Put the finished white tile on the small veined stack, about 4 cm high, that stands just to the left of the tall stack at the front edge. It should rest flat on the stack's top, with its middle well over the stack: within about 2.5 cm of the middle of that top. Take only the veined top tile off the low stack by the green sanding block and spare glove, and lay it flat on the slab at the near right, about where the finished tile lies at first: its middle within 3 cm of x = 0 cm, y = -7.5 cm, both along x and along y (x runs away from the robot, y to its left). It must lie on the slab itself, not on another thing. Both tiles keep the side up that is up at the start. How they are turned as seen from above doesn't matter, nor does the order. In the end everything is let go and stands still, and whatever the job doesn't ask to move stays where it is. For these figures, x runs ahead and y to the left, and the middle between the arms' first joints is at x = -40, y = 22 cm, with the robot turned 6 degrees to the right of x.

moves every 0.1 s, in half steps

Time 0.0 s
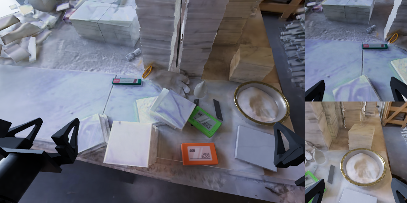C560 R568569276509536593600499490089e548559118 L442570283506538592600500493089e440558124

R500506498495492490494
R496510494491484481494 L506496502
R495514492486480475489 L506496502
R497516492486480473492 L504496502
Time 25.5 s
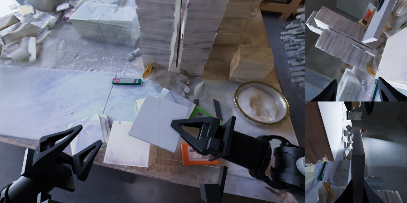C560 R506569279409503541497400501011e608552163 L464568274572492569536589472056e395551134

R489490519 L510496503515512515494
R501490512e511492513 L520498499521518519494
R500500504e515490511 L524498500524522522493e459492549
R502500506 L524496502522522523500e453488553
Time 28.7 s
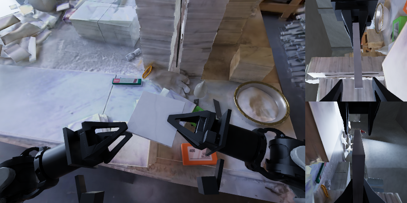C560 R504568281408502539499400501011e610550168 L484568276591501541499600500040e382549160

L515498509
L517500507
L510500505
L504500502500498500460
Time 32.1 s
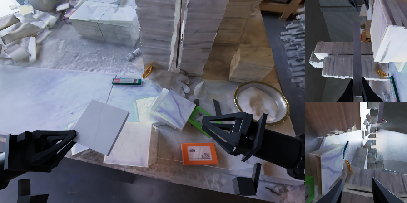C560 R524576281414522547481403511038e621541163 L455571275591499542501600500011e364534158

R515516509495506488500 L444504500
R507526512496508494500 L446504506
R501544516491514493500 L444506502500500500490
R501554518489516491500 L432512497e465454512
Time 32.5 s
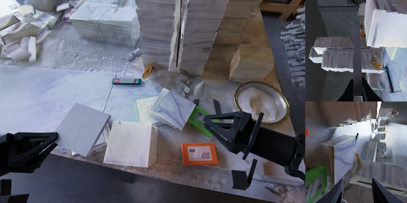C560 R527583284421532552473405518038e621542163 L442574274591501542499600500011e358526159

R495536508494510496500 L452510497e469458516
R494524506496506498500 L454518503497500508490
R497524508496508496500 L458516509498500506490
R497524510496508496500 L460518507498500506490
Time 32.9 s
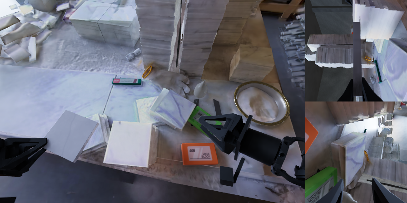C560 R526588286425535555473406522038e618545162 L433579273591506541494600497011e354521161

R494522506496506498500 L466516504498500506490
R492516505 L476506506
R496510502 L480504505500500502490e487480515
R502504502 L484504505e485480517
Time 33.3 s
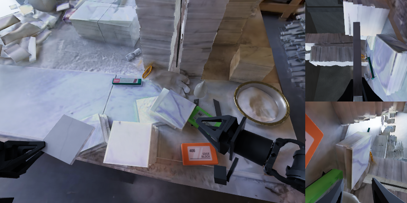C560 R525592286426537556473407525038e616546162 L428585272591511541490599494011e353519162

L483496511500500502490
L481492515
L485490515502498500490
L487494511
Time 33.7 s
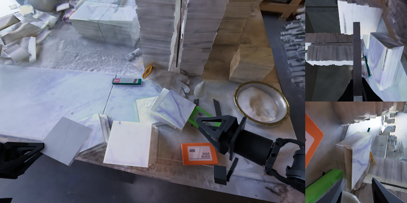C560 R525592286426537556473407525038e616546162 L426586272590513541489599494011e352518164

L489496509500500502490
L493494509
L497490508
L499488510
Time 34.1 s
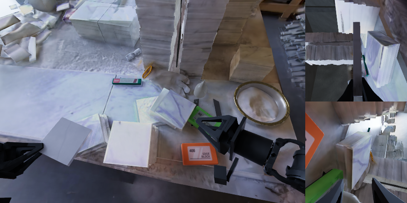C560 R525592286426537556473407525038e616546162 L424587272590514541487599493011e352517164

L499488508
L498490506
L498492504
L500494504
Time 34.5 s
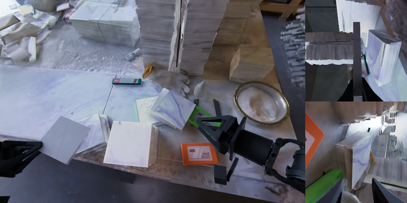C560 R525592286426537556472407525038e616546162 L424587273590514541487599494011e351517164

L502496502
hold
hold
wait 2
R491510513502508500500 L511512509502500496490
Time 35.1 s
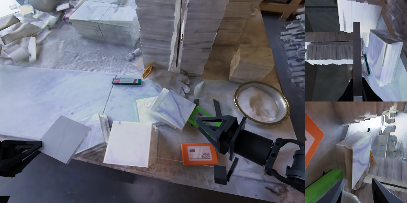C560 R525592287427537557472407525038e615547162 L424586273590514540488599494011e352518165

R482520523504516500500 L521524519504502494490
R470524526506518502500 L530532528504502494490
R462522525506516504500 L536534526503502492490
R468514524504510504500 L525530516e526534524
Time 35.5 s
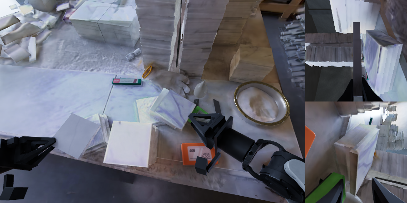C560 R521597292434535567475406525038e608552163 L429592277592508539493600496011e358527167

R474506524 L511524513e511516521
R476498524 L501518510
R482496527 L493516511
R491488517502500504488 L498514504500500502514
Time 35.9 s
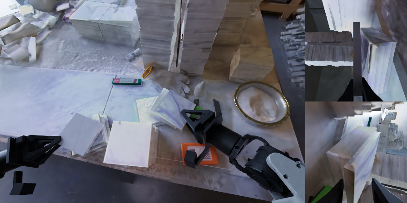C560 R517598296435534568476406524035e603555165 L429595279591508540492600497011e359529170

R498480504503502510488 L504510498500502502505
R500478498503502512480 L506510496500502500518
R500478494503502512487 L504514496498500502513
R500474496503500514481 L502516494498500504523e496494506
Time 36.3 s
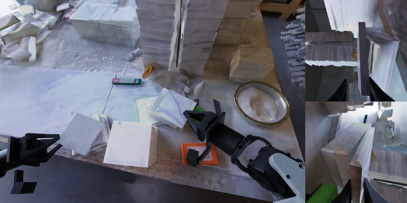C560 R518596296434531569481405524016e603555165 L429595279592507539494600497029e360529170

R500472496503500514484 L502518494498500504516e495492508
R498484496502500506487 L502514496498502504509
R498490496500500502489 L496514496
R496488496498498502490 L494514496
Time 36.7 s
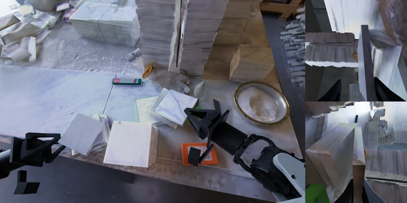C560 R518592297433525570487403522011e603555164 L431595279592505539495600498044e360529172

R496484496500498500490 L496516494498500506500
R494478496 L500514494
R496478498 L500510494
R496482498 L500506496
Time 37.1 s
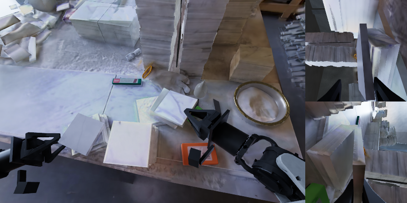C560 R518591296433527569485404523011e604554163 L431595279592506540494600497044e360529172

R496484500 L500504498
R496486500
R496486500
R496488500
R496488502
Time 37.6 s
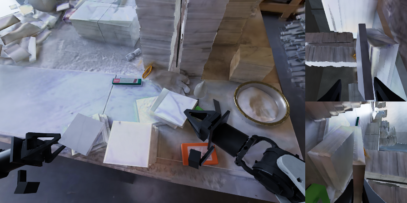C560 R518591295433527569486404524011e604554163 L431596279592507540494600498044e360529172

R498490502
R498490502
R498494502
R500496502
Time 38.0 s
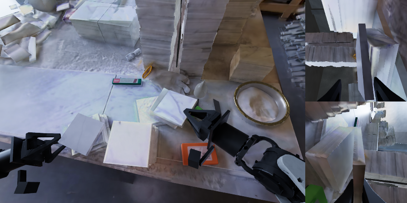C560 R517590295433526569486404523011e604554162 L431596279592507540494600498044e359529172

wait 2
R515488487508506501490 L481500491
R530478470518510503490 L463500482
R547482453516520501490 L448502475
R552510438506528498490 L440504476
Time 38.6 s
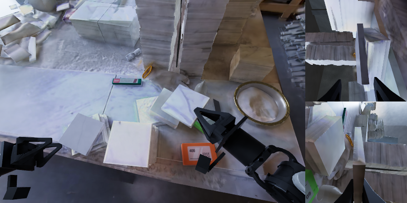C560 R525584291440516578490401513011e606552155 L424596276592507539494600498044e357525170

R531518452500518498490 L463500486
R527518452498520500490 L469484488495500508500
R541508453500530500490 L467466484493500517500
R536500464502526500490 L471466486495502512500
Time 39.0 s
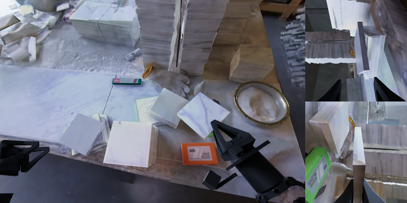C560 R533585283455515588492401513011e607550142 L418592273591514539487599495044e351516169

R527516452498522500490 L469468488495502514500
R536520445498530500490 L473464490491498519500
R532506462500526500490 L491470483493500511500
R529512454498524500490 L491490487496502506500
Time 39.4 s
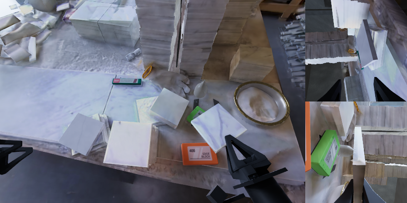C560 R540587275471516594495401515011e604548131 L413586272589524538477597491044e344503170

R539512449498530500490 L494502496
R534502462500524500490 L504502498
R527514454498524500490 L504504496
R539512449500530498490 L504502496
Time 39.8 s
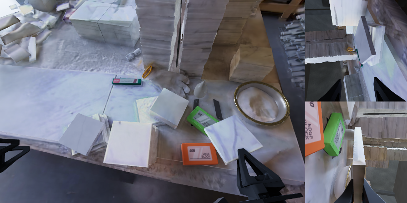C560 R546588268486516598497401516011e601547123 L412586273589526538476597492044e344502170

R532504462500526498490 L504502498
R525514458498524500490
R537518455500532500490
R551524452502536500490
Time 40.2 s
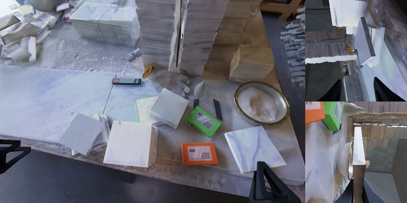C560 R556589260511513599501401513011e593546113 L412586272589525539476597491044e344503170

R545540451498528500490
R526536466496514500490
R523542478496510498490
R525542488500510498490
